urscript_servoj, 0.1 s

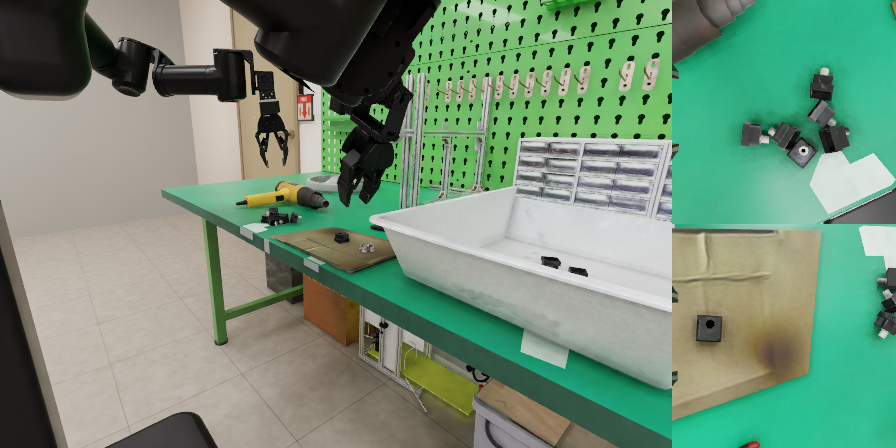R joints -42 -41 57 -104 0 51 65, 468 -129 112, 6 41 -91, 100 -9 2, 43. L joints -51 50 -64 -101 -27 19 -86, 489 242 154, 10 0 -100, -89 45 -9, 42. Camera -11 -660 255, 60 75 -27, 78 -63 0
servoj([-0.7361, -0.7121, 1.0011, -1.8096, 0.0046, 0.8966, 1.1273]) # right
rq_move(154) # right
servoj([-0.8982, 0.8737, -1.1207, -1.7580, -0.4669, 0.3386, -1.4932]) # left
rq_move(157) # left

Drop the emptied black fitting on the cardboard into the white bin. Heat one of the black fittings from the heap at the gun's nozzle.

servoj([-0.6430, -0.6838, 0.9627, -1.7520, -0.0224, 0.8506, 1.0406]) # right
rq_move(156) # right
servoj([-0.8536, 0.8231, -1.1658, -1.6184, -0.4620, 0.2288, -1.4323]) # left
